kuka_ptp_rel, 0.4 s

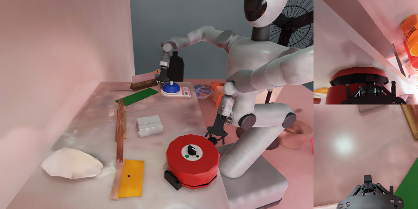R joints 45 90 -59 -103 41 16 51, 396 -327 121, 31 48 -82, 91 -38 12, 0. L joints -108 33 136 -133 19 49 -67, 323 205 61, 40 29 -87, -58 82 1, 0. Camera 762 745 646, -25 -82 -51, -95 30 -1

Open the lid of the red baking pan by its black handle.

R: PTP_REL {A1 2.34, A2 -9.27, A3 1.09, A4 3.90, A5 -5.63, A6 1.49, A7 2.07}
L: PTP_REL {A1 -7.31, A2 2.63, A3 -1.44, A4 -1.38, A5 -4.69, A6 -5.04, A7 -1.35}
